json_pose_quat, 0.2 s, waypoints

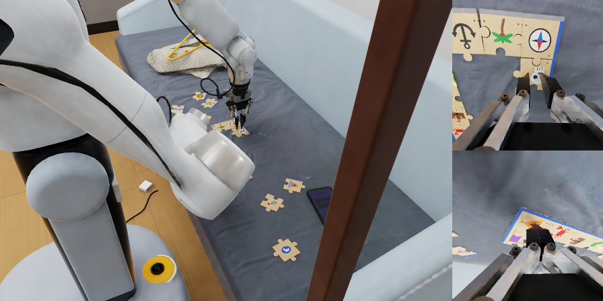R 397 84 11, 42 22 -88, -47 88 0, 0. L 549 300 19, 0 -2 -100, 100 8 0, 17. Camera 81 -682 823, 30 70 -64, 92 -40 -1
{"right": {"position": [0.397, 0.084, 0.011], "rotation": [0.237, -0.233, 0.941, 0.056], "gripper": 0.000}, "left": {"position": [0.549, 0.300, 0.019], "rotation": [0.004, 0.678, 0.735, -0.007], "gripper": 0.017}}

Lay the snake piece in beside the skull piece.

{"right": {"rotation": [0.235, -0.234, 0.942, 0.056]}, "left": {"position": [0.549, 0.317, 0.036], "rotation": [0.008, 0.580, 0.814, -0.002], "gripper": 0.058}}
